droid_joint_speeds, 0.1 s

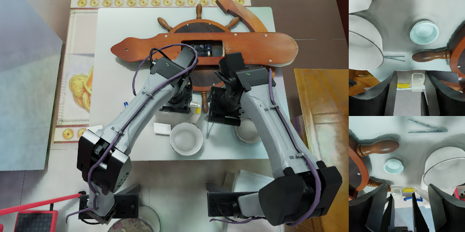R joints 10 102 84 -72 -4 110, 323 -127 120, -3 7 -100, -99 17 4, 64. L joints -33 124 109 -73 7 -114, 344 -55 104, -3 -13 -99, 99 -16 -1, 41. Camera 148 -1 768, 23 -1 -97, -1 -100 1

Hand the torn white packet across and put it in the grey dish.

[0.08, 0.07, 0.01, 0.04, 0.00, 0.08, 0.27, 0.00, 0.00, 0.00, 0.00, 0.00, 0.00, 1.00]
